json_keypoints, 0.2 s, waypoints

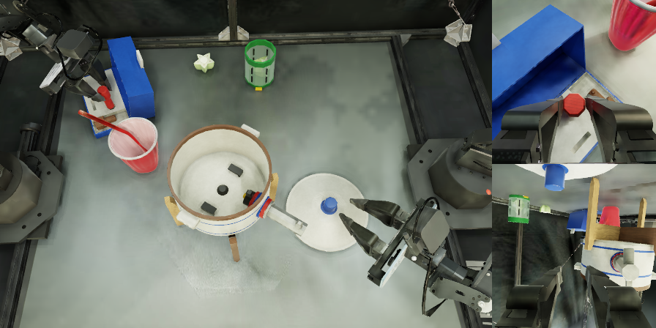R -103 -193 158, 68 71 -20, -73 68 -9, 25. L 222 290 71, -26 -59 -76, -92 39 2, 22. Camera -317 -14 778, 44 -1 -90, -3 -100 0
{"right": {"points": [-184.9, -277.9, 182.1, -86.8, -208.5, 160.3, -119.8, -177.8, 156.4]}, "left": {"points": [252.9, 360.9, 163.2, 202.0, 298.4, 71.8, 241.1, 281.9, 71.2]}}

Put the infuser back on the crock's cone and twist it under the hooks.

{"right": {"points": [-154.2, -260.9, 190.8, -48.9, -208.8, 157.7, -77.2, -175.5, 149.8]}, "left": {"points": [252.4, 358.2, 190.0, 212.3, 292.0, 97.9, 230.6, 284.0, 97.8]}}
